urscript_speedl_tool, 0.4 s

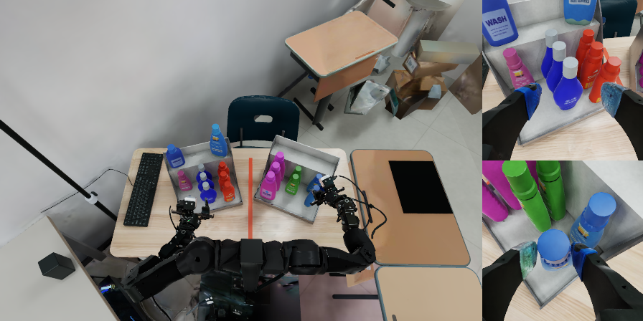R 319 1150 524, -34 65 68, 90 0 44, 32. L -195 1070 451, 12 35 93, 99 1 -13, 60. Camera 1345, -1 86 51, 100 2 0

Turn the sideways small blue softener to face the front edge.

speedl(in_tool([0.009, -0.002, -0.007, -0.46, 0.02, 0.39]), a=5) # right
rq_move(255) # right
speedl(in_tool([0.000, 0.000, 0.000, 0.00, 0.00, 0.00]), a=5) # left
rq_move(87) # left
